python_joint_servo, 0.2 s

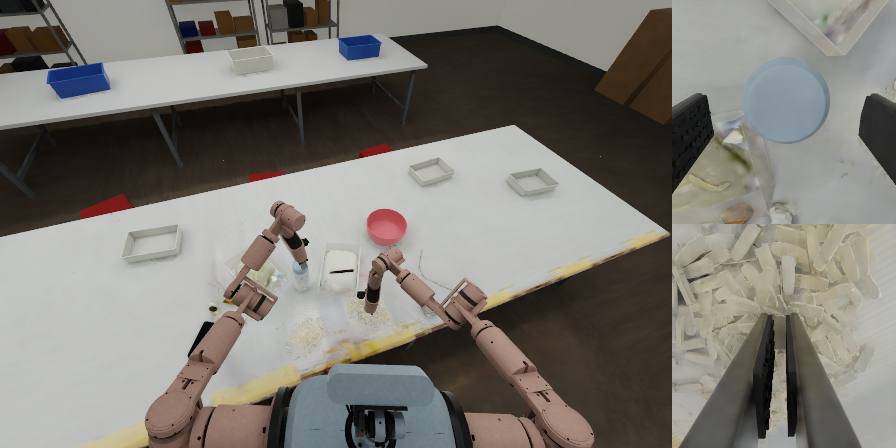R joints -25 101 33 -37 45 90 -40, 490 -79 30, 0 0 -100, 99 -16 0, 5. L joints -155 -98 124 -58 -33 109 17, 596 224 222, 8 -11 -99, -82 -57 0, 82. Camera -49 70 1206, 65 1 -76, 3 -100 2
right.servo_j([-0.442, 1.771, 0.576, -0.644, 0.794, 1.577, -0.698])
right.gripper.move(0.005)
left.servo_j([-2.709, -1.718, 2.165, -1.016, -0.578, 1.908, 0.291])
left.gripper.move(0.082)

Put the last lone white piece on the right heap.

right.servo_j([-0.448, 1.758, 0.574, -0.661, 0.799, 1.578, -0.696])
right.gripper.move(0.002)
